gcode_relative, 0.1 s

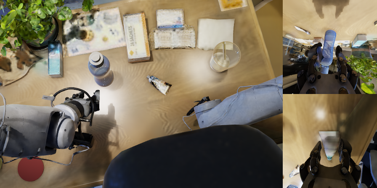R 218 -267 16, 6 -36 -93, -99 -10 -3, 59. L 361 144 132, 39 -32 -86, 38 91 -16, 40. Camera 187 20 1059, 16 -4 -99, -22 -97 0

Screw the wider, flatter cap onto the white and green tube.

T1 G91 G1 X-0.1 Y1.7 Z7.1 A0.0 B0.0 C0.0 S74.2
T2 G91 G1 X2.7 Y9.9 Z-2.9 A0.4 B2.7 C2.5 S41.0
